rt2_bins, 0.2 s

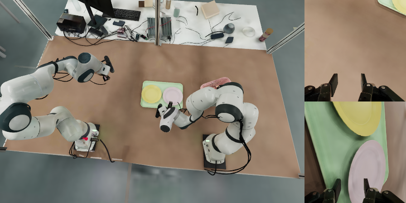R 294 -147 36, 75 -14 -65, 64 -14 76, 47. L 423 381 243, 25 -5 -97, -84 -51 -19, 46. Camera -146 -16 1266, 35 2 -94, 8 -100 1

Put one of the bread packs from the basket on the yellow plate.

0 131 120 146 151 139 111 120 128 128 128 128 128 128 121
